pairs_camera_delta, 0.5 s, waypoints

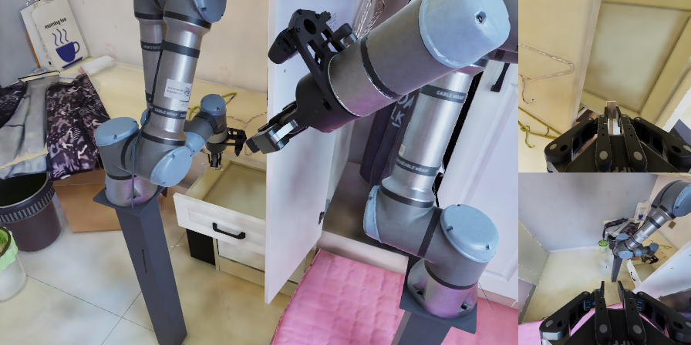R 3 -50 592, -59 29 75, 55 -55 64, 30. L -146 -29 1475, -4 56 83, -10 83 -56, 20. Camera 974, 0 -76 -65

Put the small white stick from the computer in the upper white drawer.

R: grip=-1 | L: position x=+54 y=+91 z=+68 rotation rx=-7.1 ry=+3.0 rz=-16.1 grip=-20
